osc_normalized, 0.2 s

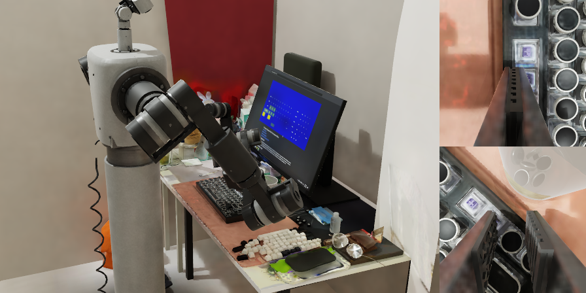R 420 -26 50, 36 24 -90, 66 -75 6, 20. L 429 149 47, 0 -36 -93, -100 3 -1, 0. Camera -336 -1593 884, 35 87 -34, 93 -38 0

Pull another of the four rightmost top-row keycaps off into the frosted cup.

[0.000, 0.000, 0.000, -0.011, 0.000, -0.013, 0.89, 0.000, 0.000, 0.000, 0.000, 0.000, 0.000, 1.00]
